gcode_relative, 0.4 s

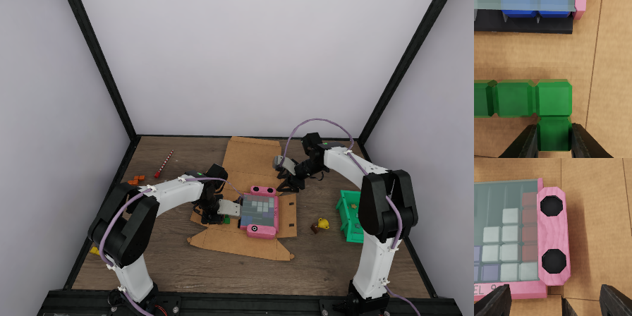R 396 -116 103, 8 62 -78, 99 -14 -1, 55. L 275 105 39, 3 -26 -97, -100 4 -4, 20. Camera -130 48 804, 68 0 -73, 2 -100 1

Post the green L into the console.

T1 G91 G1 X0.0 Y0.0 Z0.0 A0.0 B0.0 C0.0 S56.4
T2 G91 G1 X-1.8 Y-11.5 Z-7.5 A1.2 B1.8 C-0.1 S14.4
